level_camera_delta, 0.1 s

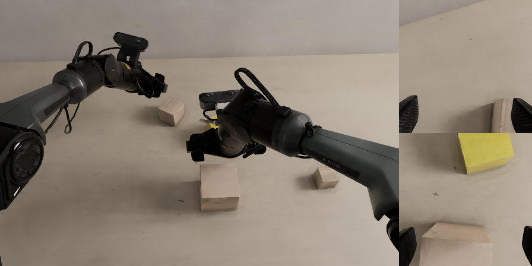R 52 566 339, -6 95 30, 99 2 14, 99. L -136 575 547, 24 76 60, 93 0 -36, 85. Camera 684, 0 83 56, 100 0 0

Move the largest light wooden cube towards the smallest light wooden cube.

R498504442488513497501 L500500500500500500501
